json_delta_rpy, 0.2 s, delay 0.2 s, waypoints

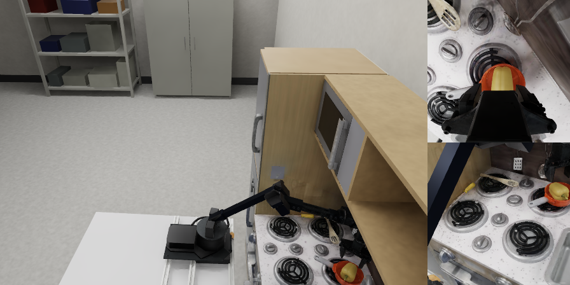R 464 -69 104, -1 2 -100, 77 -63 -2, 52. Camera 36 -755 970, -3 85 -53, 100 4 0

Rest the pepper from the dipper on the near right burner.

{"arm": {"position": {"x": 0.0, "y": -8.6, "z": -21.8}, "rotation": {"roll": -0.4, "pitch": 0.4, "yaw": 1.8}}}
